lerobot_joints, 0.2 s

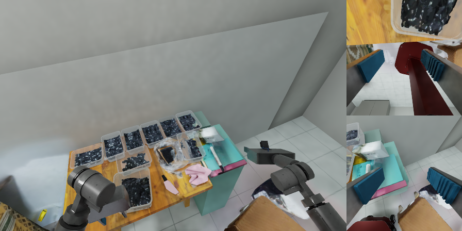R joints 114 -88 73 77 -6 -53 -157, 517 -380 121, 74 0 -67, -4 -100 -4, 74. L joints -89 -108 131 -117 18 127 -48, 256 228 124, 0 0 -100, 29 -96 0, 65. Torso joints 222. Base. Camera 60 -3 786, 74 0 -68, -3 -100 -4
{"right_j1.pos": 113.8, "right_j2.pos": -87.6, "right_j3.pos": 73.4, "right_j4.pos": 76.8, "right_j5.pos": -5.9, "right_j6.pos": -53.5, "right_j7.pos": -157.2, "right_grip.pos": 100, "left_j1.pos": -88.8, "left_j2.pos": -108.1, "left_j3.pos": 130.9, "left_j4.pos": -117.5, "left_j5.pos": 18.3, "left_j6.pos": 127.3, "left_j7.pos": -47.8, "left_grip.pos": 88, "t1.pos": 222.0, "forward.pos": 0.0, "left.pos": 0.0, "turn_left.pos": 0.0}

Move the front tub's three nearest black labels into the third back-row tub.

{"right_j1.pos": 113.8, "right_j2.pos": -87.6, "right_j3.pos": 73.4, "right_j4.pos": 76.8, "right_j5.pos": -5.9, "right_j6.pos": -53.5, "right_j7.pos": -157.2, "right_grip.pos": 100, "left_j1.pos": -88.8, "left_j2.pos": -108.0, "left_j3.pos": 130.9, "left_j4.pos": -117.5, "left_j5.pos": 18.3, "left_j6.pos": 127.3, "left_j7.pos": -47.8, "left_grip.pos": 86, "t1.pos": 222.0, "forward.pos": 9.7, "left.pos": -0.3, "turn_left.pos": -0.6}
